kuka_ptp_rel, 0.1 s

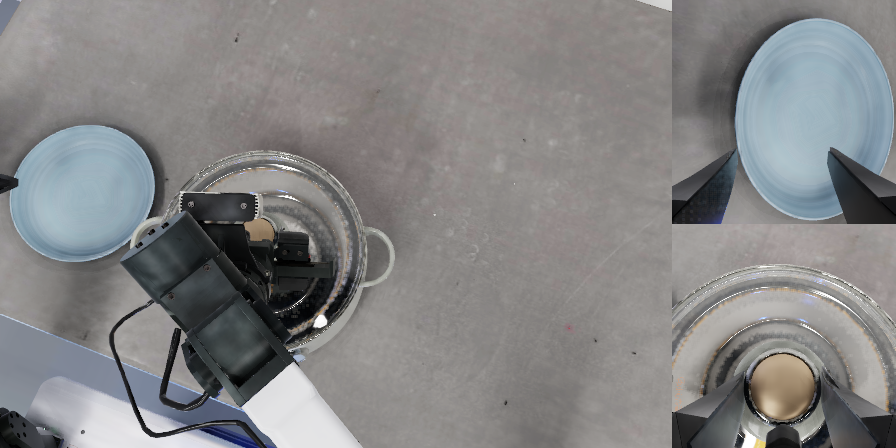R joints 62 120 120 -60 25 37, 315 103 190, 56 17 -81, 29 -96 1, 45. L joints 48 103 73 -61 36 34, 290 468 82, 40 -39 -83, 13 -87 48, 57. Camera 204 -27 806, 24 9 -97, 33 -94 0

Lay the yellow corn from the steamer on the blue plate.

R: PTP_REL {A1 -0.69, A2 -3.03, A3 -3.51, A4 0.83, A5 -0.48, A6 -0.54}
R: GRIP(0.0)
L: PTP_REL {A1 -2.88, A2 -3.14, A3 -0.61, A4 -0.62, A5 -1.48, A6 -2.73}
L: GRIP(58.0)
